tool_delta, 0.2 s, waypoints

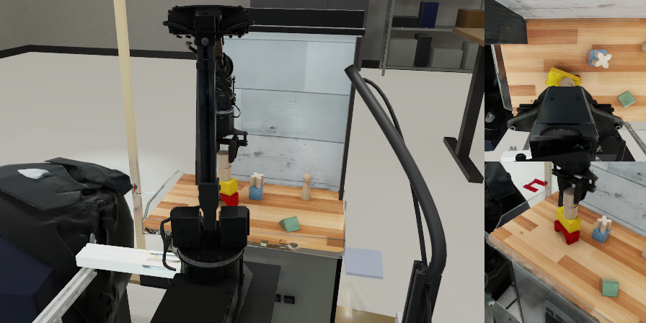R -36 338 820, 1 100 3, 98 0 -22, 29. Camera 451, 0 39 92, 100 -1 0

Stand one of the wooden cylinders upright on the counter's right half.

R502503494500500500471
